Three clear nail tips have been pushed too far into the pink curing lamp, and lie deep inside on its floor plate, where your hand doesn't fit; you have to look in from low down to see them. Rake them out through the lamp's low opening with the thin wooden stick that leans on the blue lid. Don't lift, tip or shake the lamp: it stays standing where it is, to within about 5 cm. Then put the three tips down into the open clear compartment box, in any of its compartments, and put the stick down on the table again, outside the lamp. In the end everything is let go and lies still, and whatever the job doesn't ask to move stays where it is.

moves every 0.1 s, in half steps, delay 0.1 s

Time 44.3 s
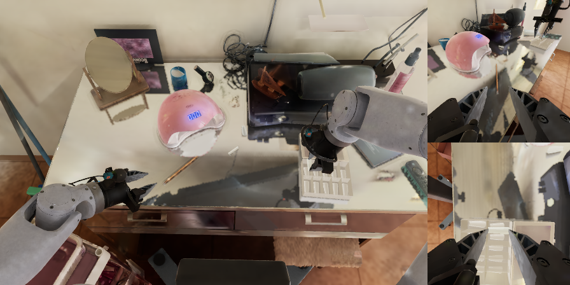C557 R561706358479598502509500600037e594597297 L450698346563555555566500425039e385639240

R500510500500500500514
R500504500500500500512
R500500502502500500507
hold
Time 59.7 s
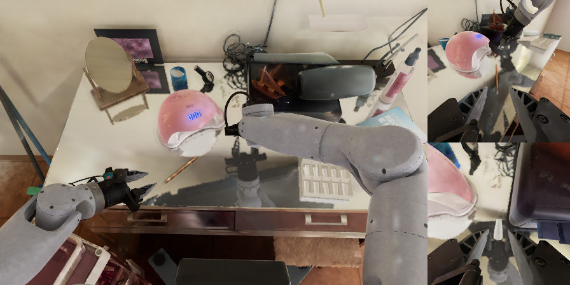C557 R516714396493585552599500513034e570621313 L450698346563555555566500425039e385639240

R500506502502500500472
R500504500502500500472
R500502498500500500486
R500502498498500500495
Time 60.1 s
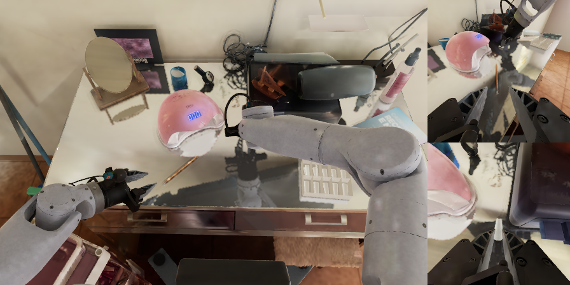C557 R516714396493584553599500513011e569622313 L450698346563555555566500425039e385639240

R498502498498500500495
R500502498500500500495
R512468495
R522432493
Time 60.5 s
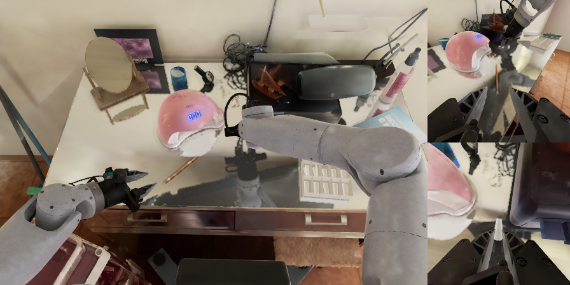C557 R516714395493585552599500513011e571620313 L450698346563555555566500425039e385639240

R520442503
R508472508
R502496500
hold
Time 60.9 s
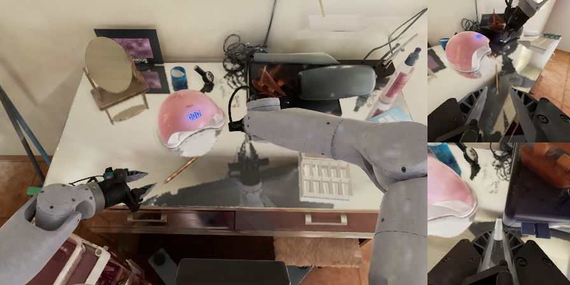C557 R519706395493585553599500513011e575616312 L450698346563555555566500425039e385639240

hold
R502498502
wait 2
R517492477
R532486451500504500490
R541484442498506500490
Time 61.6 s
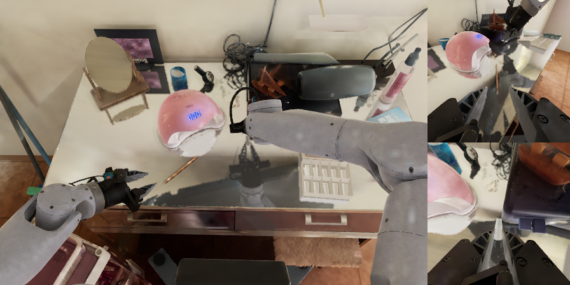C557 R522705390494585553599499512011e579615310 L450698346563555555566500425039e385639240

R548488448498506502490
R558492455500506502490
R566496457500508500490
R539496476
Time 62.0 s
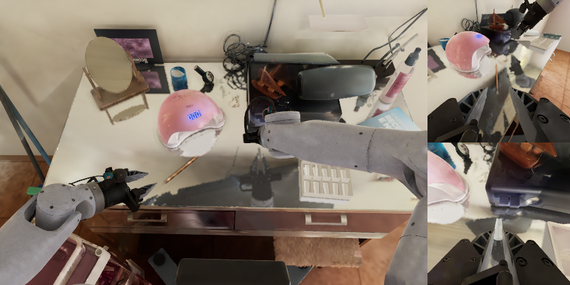C557 R532703380496585552600500507011e590612304 L450698346563555555566500425039e385639240

R541496478500504500490
R553498470500506500490
R568500463498508500490
R541500478
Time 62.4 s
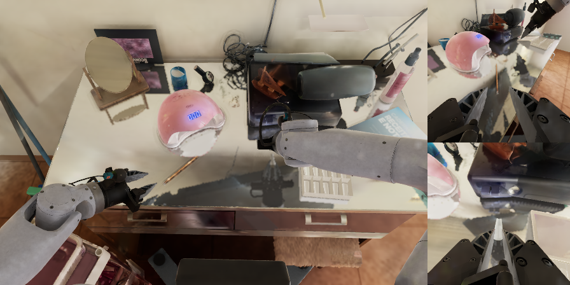C557 R542703374498585552600500504011e597611298 L450698346563555555566500425039e385639240

R541498478500506500490
R551498470500506500490
R568500463498508500490
R543500478
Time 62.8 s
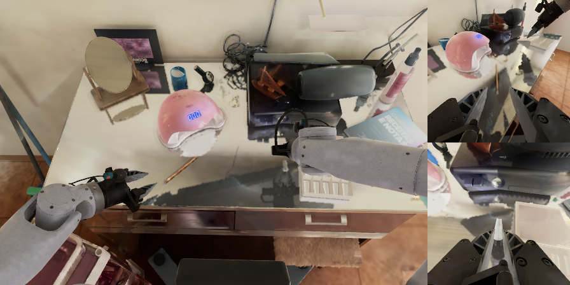C557 R553703368501586551600500499011e605610290 L450698346563555555566500425039e385639240

R541498478500504500490
R551498470500506500490
R560500465498508502490
R539500478
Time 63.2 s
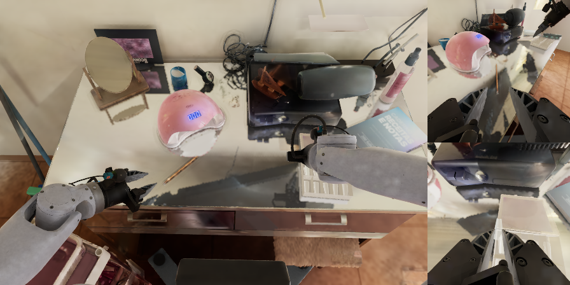C557 R562703363502586550600500496011e610610282 L450698346563555555566500425039e385639240

R533498483500504500490
R531498481
R531500481500504500490e518512465
R525500485
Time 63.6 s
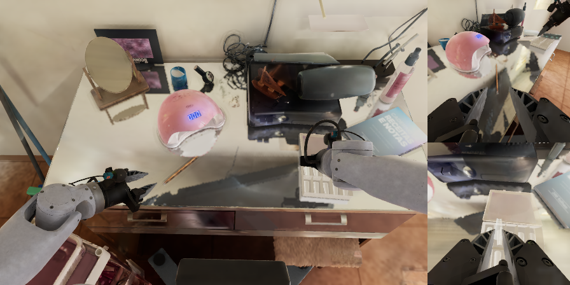C557 R568702360504586550600499494011e614611277 L450698346563555555566500425039e385639240

R519502487
R515502489500502500490
R512502493
R510500494
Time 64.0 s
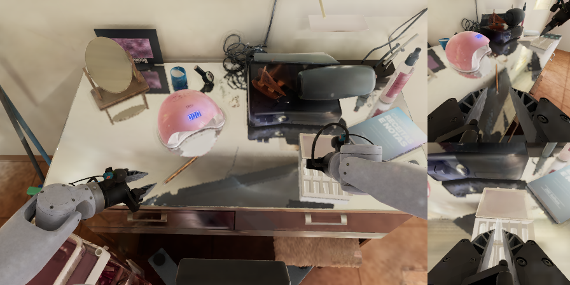C557 R571703358504586550600499492011e616612273 L450698346563555555566500425039e385639240

R508500494500502502490
R508500494
R508500494
R506500494
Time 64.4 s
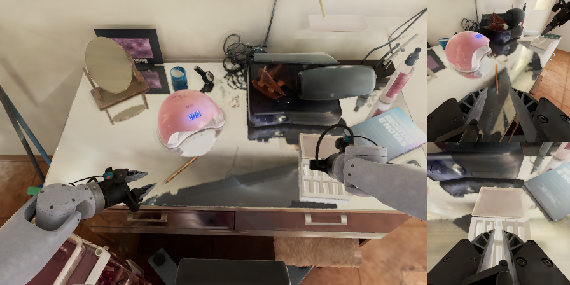C557 R573702357504586550600500491011e617612271 L450698346563555555566500425039e385639240

hold
hold
hold
hold
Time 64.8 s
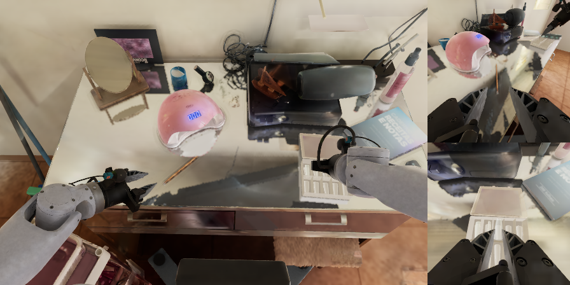C557 R574702356504586550600500491011e617612270 L450698346563555555566500425039e385639240

R498510502500502500490
R496520502500504500490
R498522500
R500518498
R502510500498502498514
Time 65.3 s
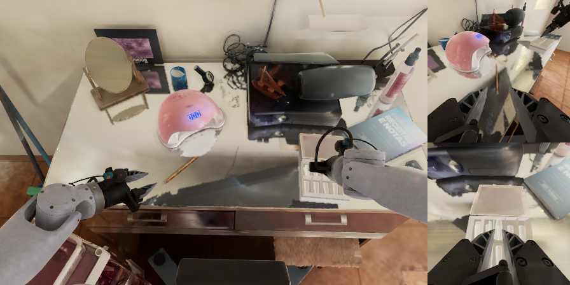C557 R573706357505586550599500490012e616613272 L450698346563555555566500425039e385639240

R502506500500500498513
R500502502500500500509
hold
hold
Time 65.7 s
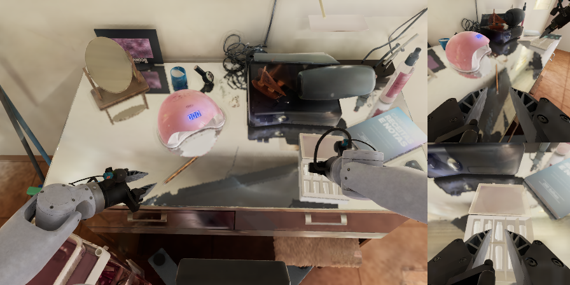C557 R573706357505586550599500490023e616613272 L450698346563555555566500425039e385639240

hold
R502472500500500500519
R500440500500500500519
R500420504502500500528
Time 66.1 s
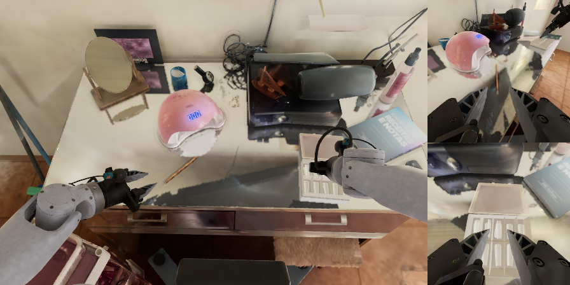C557 R573701356506587549599499490041e617612271 L450698346563555555566500425039e385639240

R500418506504500500519
R500450506504502502510
R500480504
hold
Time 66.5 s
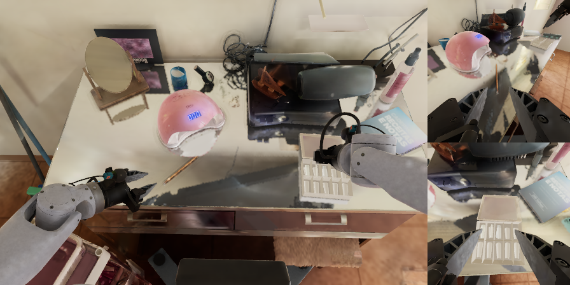C557 R573691357505586550599500489059e618610267 L450698346563555555566500425039e385639240

hold
hold
hold
hold
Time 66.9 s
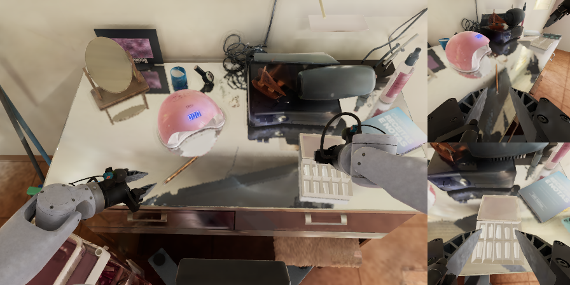C557 R573691357505586550599500489059e618610267 L450698346563555555566500425039e385639240

hold
hold
hold
hold
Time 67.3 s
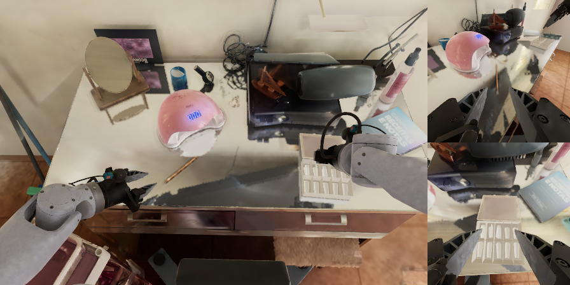C557 R573691357505586550599500489059e618610267 L450698346563555555566500425039e385639240

hold
hold
hold
hold
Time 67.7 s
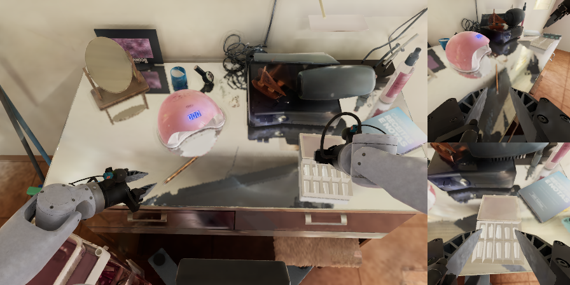C557 R573691357505586550599500489059e618610267 L450698346563555555566500425039e385639240

done
